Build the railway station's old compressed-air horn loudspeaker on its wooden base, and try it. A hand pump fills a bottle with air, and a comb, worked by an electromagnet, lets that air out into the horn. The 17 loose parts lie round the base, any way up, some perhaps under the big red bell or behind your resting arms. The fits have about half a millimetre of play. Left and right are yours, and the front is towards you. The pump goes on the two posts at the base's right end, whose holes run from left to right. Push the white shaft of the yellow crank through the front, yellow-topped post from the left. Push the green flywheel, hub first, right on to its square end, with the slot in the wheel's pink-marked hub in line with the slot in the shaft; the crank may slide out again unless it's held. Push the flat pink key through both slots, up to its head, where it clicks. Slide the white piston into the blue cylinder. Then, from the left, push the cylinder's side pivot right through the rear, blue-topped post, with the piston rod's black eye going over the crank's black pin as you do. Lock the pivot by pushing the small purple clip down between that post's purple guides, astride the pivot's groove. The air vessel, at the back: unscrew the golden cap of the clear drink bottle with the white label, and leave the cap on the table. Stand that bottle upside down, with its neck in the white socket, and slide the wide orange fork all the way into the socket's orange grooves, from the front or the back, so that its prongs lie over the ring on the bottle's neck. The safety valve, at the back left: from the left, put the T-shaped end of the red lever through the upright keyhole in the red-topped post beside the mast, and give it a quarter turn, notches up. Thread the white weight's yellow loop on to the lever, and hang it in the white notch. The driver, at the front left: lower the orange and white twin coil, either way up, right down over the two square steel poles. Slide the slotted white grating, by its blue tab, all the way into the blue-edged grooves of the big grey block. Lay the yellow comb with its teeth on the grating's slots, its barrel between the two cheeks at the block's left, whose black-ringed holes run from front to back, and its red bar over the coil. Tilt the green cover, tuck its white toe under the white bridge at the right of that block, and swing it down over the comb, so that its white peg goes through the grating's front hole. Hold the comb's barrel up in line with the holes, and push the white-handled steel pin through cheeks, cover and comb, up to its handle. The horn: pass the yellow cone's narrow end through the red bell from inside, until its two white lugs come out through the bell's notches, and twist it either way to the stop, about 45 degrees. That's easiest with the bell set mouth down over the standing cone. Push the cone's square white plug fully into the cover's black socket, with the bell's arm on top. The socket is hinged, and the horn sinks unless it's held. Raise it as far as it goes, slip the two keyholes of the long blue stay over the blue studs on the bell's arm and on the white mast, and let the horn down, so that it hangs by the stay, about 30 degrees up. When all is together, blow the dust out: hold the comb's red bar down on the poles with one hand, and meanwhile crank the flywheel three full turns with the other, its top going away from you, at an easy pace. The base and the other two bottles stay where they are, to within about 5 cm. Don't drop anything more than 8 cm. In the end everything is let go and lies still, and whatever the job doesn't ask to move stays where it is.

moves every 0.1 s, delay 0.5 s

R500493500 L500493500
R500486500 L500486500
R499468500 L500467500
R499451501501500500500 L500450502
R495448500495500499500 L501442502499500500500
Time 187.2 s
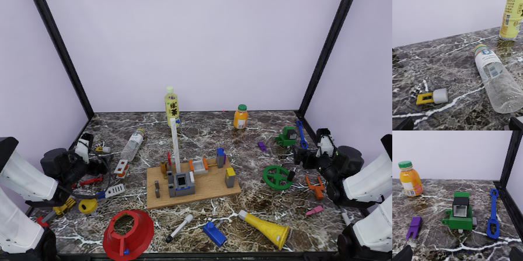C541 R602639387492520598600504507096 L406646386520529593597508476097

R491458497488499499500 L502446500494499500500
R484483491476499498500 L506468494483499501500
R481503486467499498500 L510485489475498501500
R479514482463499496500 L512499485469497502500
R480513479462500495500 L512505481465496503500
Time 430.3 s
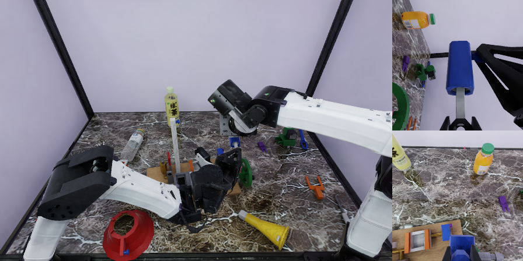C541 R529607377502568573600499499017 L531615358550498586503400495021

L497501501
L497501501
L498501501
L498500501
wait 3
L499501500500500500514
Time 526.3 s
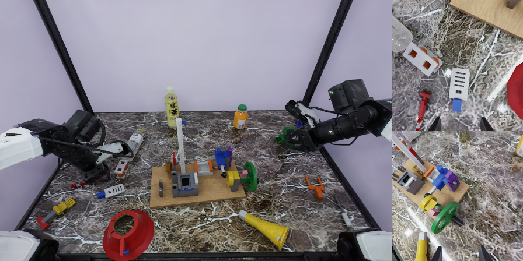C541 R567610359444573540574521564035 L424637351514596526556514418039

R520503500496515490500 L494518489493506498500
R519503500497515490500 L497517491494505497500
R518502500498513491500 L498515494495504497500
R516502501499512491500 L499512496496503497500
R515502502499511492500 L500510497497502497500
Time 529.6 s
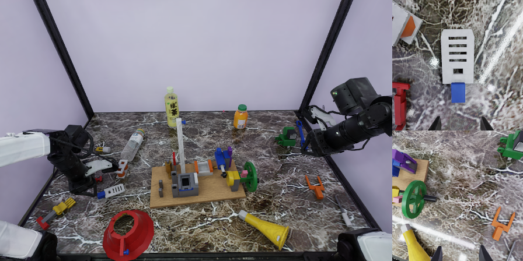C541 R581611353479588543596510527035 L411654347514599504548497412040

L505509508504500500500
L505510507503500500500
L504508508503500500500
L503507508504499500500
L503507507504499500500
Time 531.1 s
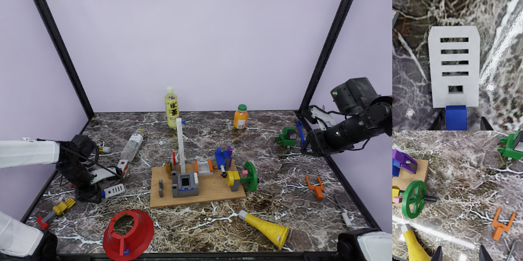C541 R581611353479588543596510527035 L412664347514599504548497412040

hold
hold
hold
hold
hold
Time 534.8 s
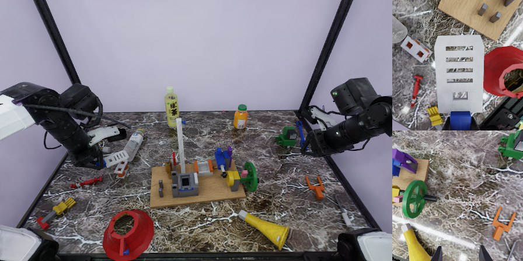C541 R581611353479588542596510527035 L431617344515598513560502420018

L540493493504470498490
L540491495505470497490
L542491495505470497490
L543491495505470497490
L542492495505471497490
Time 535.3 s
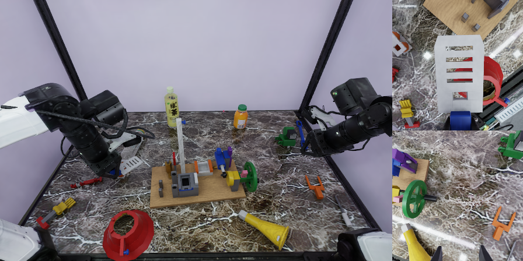C541 R581611353479588542596510527035 L444616335510599511575500434018

L541493493505471498490
L540494492505471498490
L537494493505472498490
L534504494505474498490
L530513495505475499490
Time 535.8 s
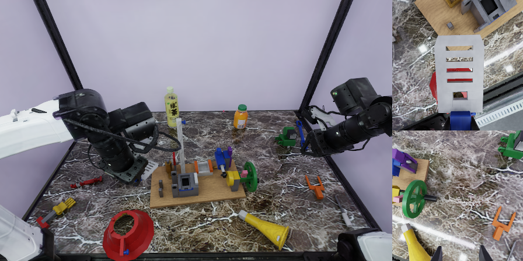C541 R581611353479588542596510527035 L461616329506599515589501455018

L524515497504479499490
L523522499505482498490
L522526502505484496490
L523532502506486495490
L523540501505487496490
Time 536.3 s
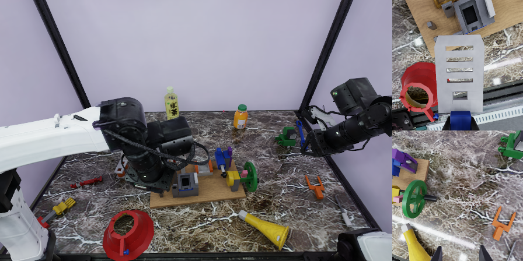C541 R581611353479588542596510527035 L476618323503598518598501478018

L525543501505488497490
L526542502505488496490
L522528504505490495490
L520525505505491495490
L518520506505492495490
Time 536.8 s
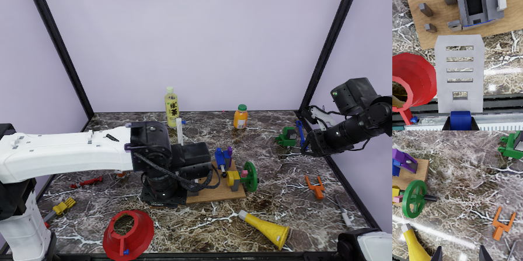C541 R581611353479588542596510527035 L482629320497598519600504494018

L516521506505492497490
L514522505505493498490
L512517505505494498490
L510512508504495498490
L508508511504495498490
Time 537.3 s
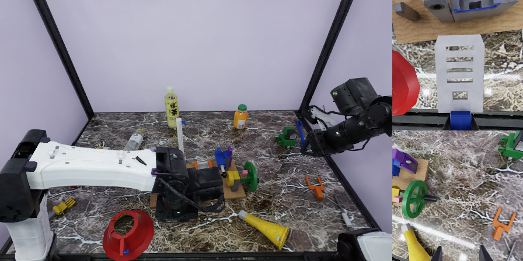C541 R581611353479588542596510527035 L487643319496598519600503503018

L507506513504495498490
L506507513504496499490
L504505513504496499490
L502504515504496500490
L501502517504496500490
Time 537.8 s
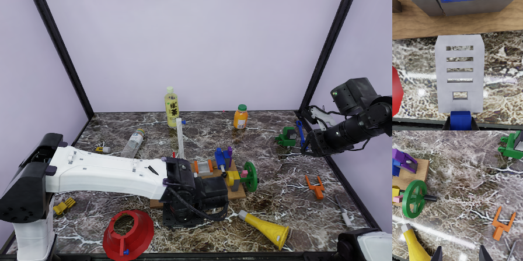C541 R581611353479588542596510527035 L490650319496598520600502507018

L501501516504496500490
L501501514504497500490
L502500512504498500490
L502500511504498500490
L502500511504498500490
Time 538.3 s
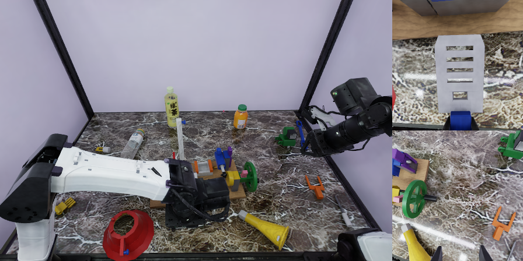C541 R581611353479588542596510527035 L491652319497598520600501507018

L501500511504498500490
L502500510503498500490
L502499507502498499490
L503498504
L503497501
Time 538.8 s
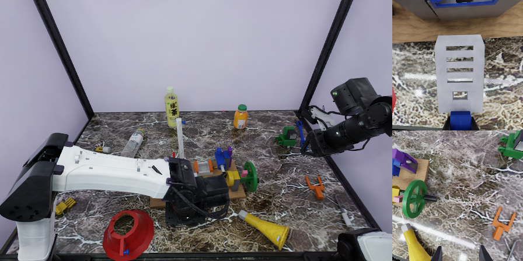C541 R581611353479588542596510527035 L491652321497598521600501509018

L503497500
L503497500
L502497499
L502498499
hold
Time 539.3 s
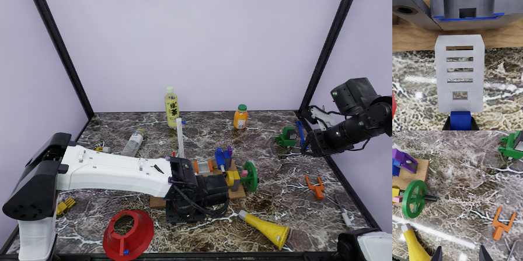C541 R581611353479588542596510527035 L491653323496597523599502510018

hold
L501499502
L502499504500499499490
L503499507500498499490
L503501509
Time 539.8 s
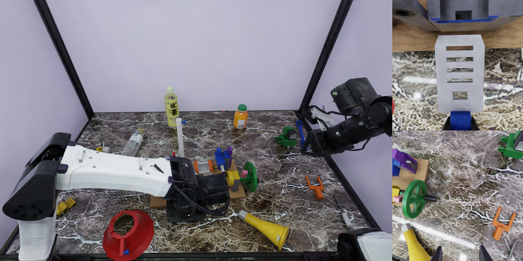C541 R581611353479588542596510527035 L492652323497597523599501510018

L502502507
L500504504
L499504501
L499504500
L499504500
L499504500
L499503500
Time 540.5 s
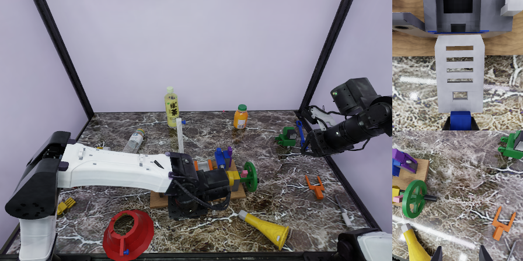C541 R581611353479588542596510527035 L493651326498597524599499513018

L499502500
hold
hold
hold
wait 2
L500500501500499500490
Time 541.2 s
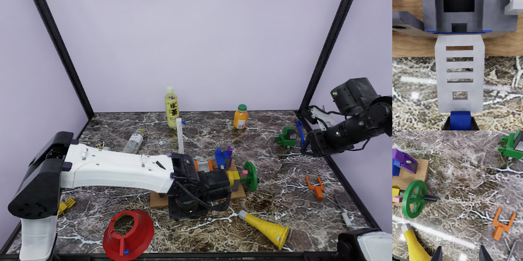C541 R581611353479588542596510527035 L493652326497597523599500513018

L500500502
L500500504
L500500505
L500500506500498500490
L501501505
L501500505
L500500505500498500490
L500500506
L500500507
L500501507
L500501506
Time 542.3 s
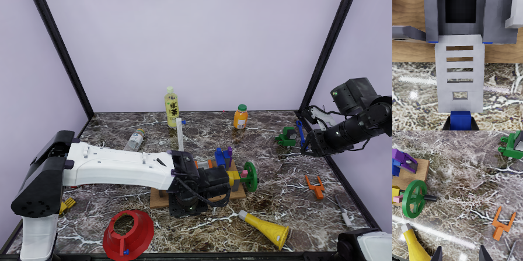C541 R581611353479588542596510527035 L493652328497597523599499515018

L499501506
L499501506
L499501506
L499501505
L499501505
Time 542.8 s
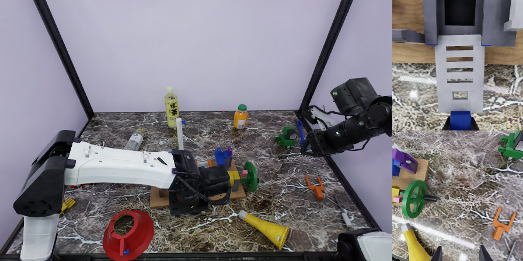C541 R581611353479588542596510527035 L493652328497597523599500515018

L500501505
L500501505
L500501505
L500501505
L500501504
L500501504
L499501505
L500501504
L500501504
L500501504
L500501503
L500501503
L500501503
L500501502
L500501502
L500501502
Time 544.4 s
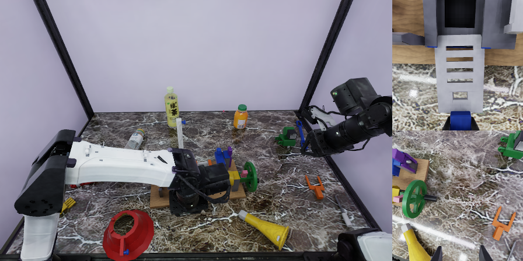C541 R581611353479588542596510527035 L493652329497597522599500516018

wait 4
L500500497
L500499495
L500499495
L500499495
L499499495
L499499496499502502490
L498499496498503503490
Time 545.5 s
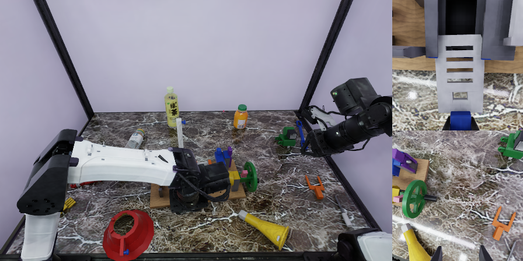C541 R581611353479588542596510527035 L493652331496597524599500517018

L498499496498504504490
L497499496498504505490
L497499496498505504490
L497499495498505502490
L497498495498504500490
L498499495498504498490
L498498494498503496490
L498498493497503495490
L499498493497502496490
L499498493496502496490
L500498492496501499490
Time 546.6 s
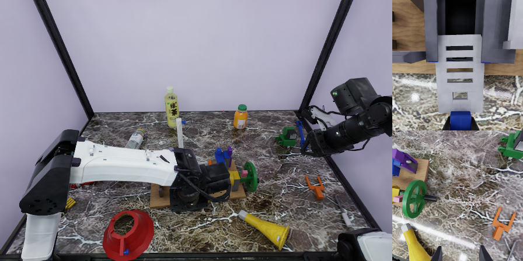C541 R581611353479588542596510527035 L492653332495597526599501515018

L501498491496502500490
L501498491496501501490
L501498491496501501490
L501498491496501501490
L501498491496501501490
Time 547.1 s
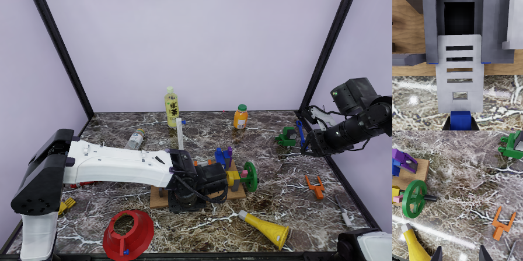C541 R581611353479588542596510527035 L492653332498596527599499513018

L501498491496501501490
L501498491496501501490
L501498491496501500490
L501498493497501500490
L501499495
L501499497
L501499498
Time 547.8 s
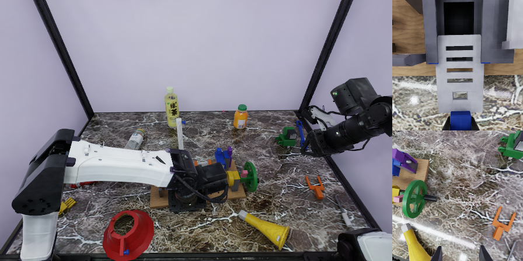C541 R581611353479588542596510527035 L492653332497596527599499512018

hold
hold
hold
hold
L500500503
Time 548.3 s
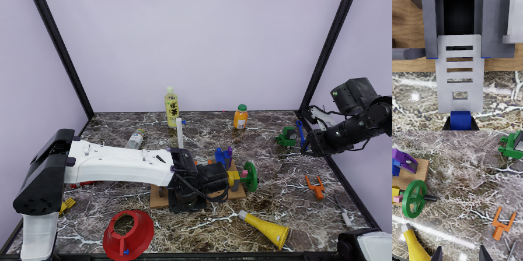C541 R581611353479588542596510527035 L492652331497597524599500512018

L499500506500500500490
L498500511
L497500515
L498500513
L497500516
L496500516
L496500517
L496501516
L496501516
L495501519
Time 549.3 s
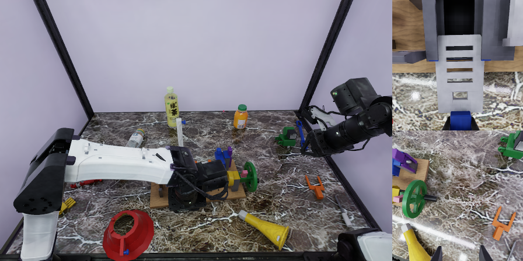C541 R581611353479588542596510527035 L492652331497597523599500512018

L495501520
L495501521
L495501521
L495501521
L495501521
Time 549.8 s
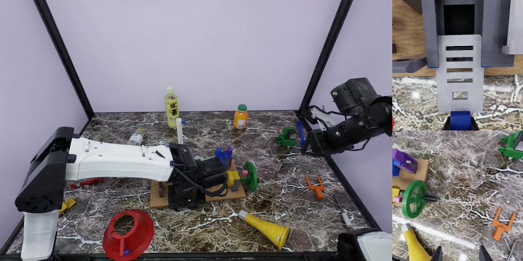C541 R581611353479588542596510527035 L492652333497598522599500512018

L495501521
L496501520503499501490
L496501519504498500490
L497501519505498500490
L497501520505498500490
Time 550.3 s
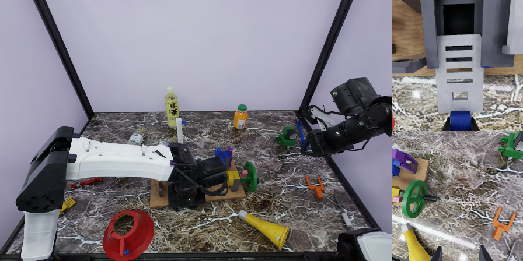C541 R581611353479588542596510527035 L492652333497598521599500511018

L497501519506498500490
L497501519506497500490
L497501519506497500490
L497501519506497500490
L497501519506497500490
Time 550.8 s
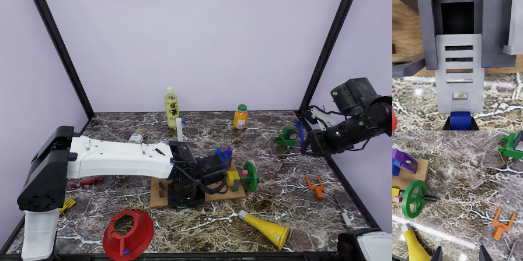C541 R581611353479588542596510527035 L491652333497598518600501509018

L497501519506497500490
L497501519506497500490
L498501516506497500490
L500501512505497500490
L500501510504498500490
L501501507503498499490
L501501507503498499490
L500500510502497499490
L499500513502497499490
L499501513502497499490
L499501514503497499490
L499501514503497499490
L499501514503497499490
L499501514503497499490
L499500514503497499490
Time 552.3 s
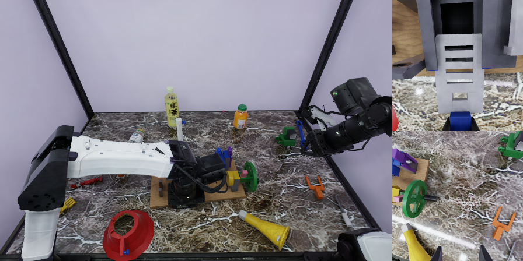C541 R581611353479588542596510527035 L491652333498599517600501509018

L500501514503497499490
L499501514503497500490
L499501514503497500490
L499501514503497499490
L499501514504497499490
L499501514504497499490
L499500514504497499490
L499501514504497499490
L499501514504497499490
L500501512504497499490
L501501510504498499490
L501501509504498498490
L501501507503498497490
L501501506503498496490
L501501504503498495490
L501501504503498496490
L501501503502497497490
L501500503502497500490
L501500503502497501490
L501500503501498503490
